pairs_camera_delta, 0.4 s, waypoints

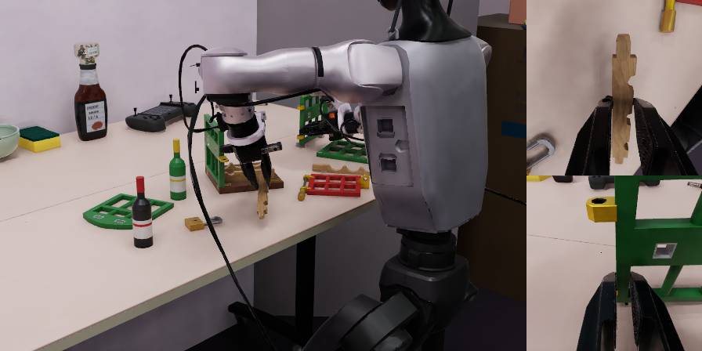R 95 -103 1602, -84 9 53, 50 -27 83, 10. L -3 11 1228, 26 80 55, 97 -19 -18, 15. Camera 466, 0 -95 -32

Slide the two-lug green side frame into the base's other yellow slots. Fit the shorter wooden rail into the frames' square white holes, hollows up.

R: position x=+0 y=+0 z=+0 rotation rx=-0.1 ry=+0.0 rz=+0.0 grip=-10 | L: position x=+3 y=-44 z=+33 rotation rx=+16.4 ry=-8.8 rz=-21.0 grip=-15
